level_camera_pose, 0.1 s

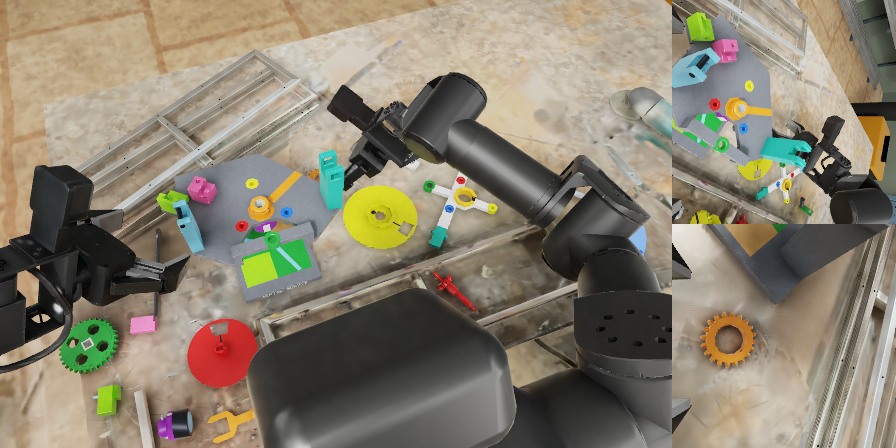R 19 797 612, -50 83 23, 42 0 91, 85. L -222 549 312, 46 57 68, 83 0 -56, 107. Camera 877, 0 86 52, 100 0 0
R505699403450583523542500591085 L444637328546557568583500444107

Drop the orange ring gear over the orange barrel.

R501702405452585522543500590085
